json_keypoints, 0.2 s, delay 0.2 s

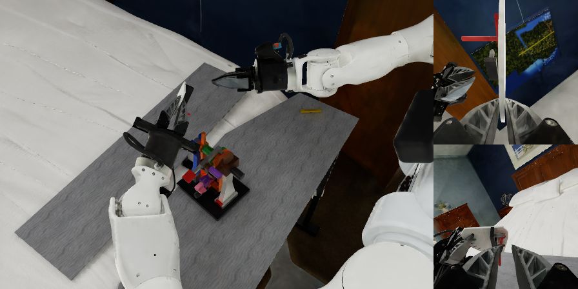R 481 -100 445, 78 62 -6, 54 -73 -43, 18. L 508 12 463, 29 -91 29, 81 40 44, 4. Camera 108 450 1038, 36 -52 -78, -82 -57 0
{"right": {"points": [387.4, -174.5, 451.3, 471.1, -86.4, 452.8, 491.9, -114.3, 436.4]}, "left": {"points": [472.5, 121.3, 427.9, 517.4, 16.8, 468.1, 498.2, 7.2, 457.7]}}

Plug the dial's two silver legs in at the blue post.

{"right": {"points": [387.2, -210.7, 460.9, 472.4, -124.1, 462.2, 492.5, -152.0, 446.2]}, "left": {"points": [480.3, 120.0, 458.2, 516.3, 5.1, 454.3, 498.1, 1.4, 446.8]}}
